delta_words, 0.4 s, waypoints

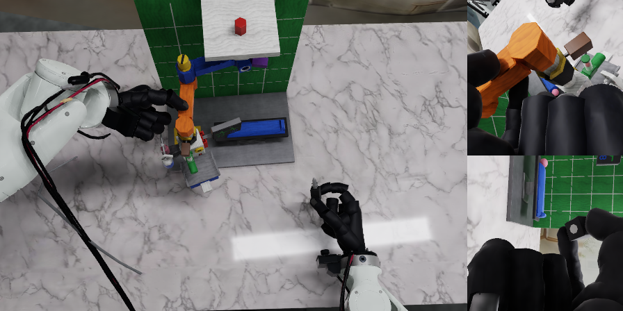R 173 988 218, -73 -38 57, -28 -60 -75, 16, tips -12 -143 194, 0 -157 183, -30 -137 94, -13 -136 82, 2 -128 80. L -86 820 338, 100 -3 4, 3 100 5, 20, tips -29 152 184, -20 169 179, -29 139 86, -18 136 76, 1 130 70. Camera 1124, 0 96 29, 100 0 0

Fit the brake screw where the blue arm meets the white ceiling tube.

R left 30 up 30 away 10 tipaway 4 ccw 6 tipleft 16 close 16t500500500i500500500l500500500 L left 10 away 30 tipnear 1 cw 8 close 20t500501500i500500500
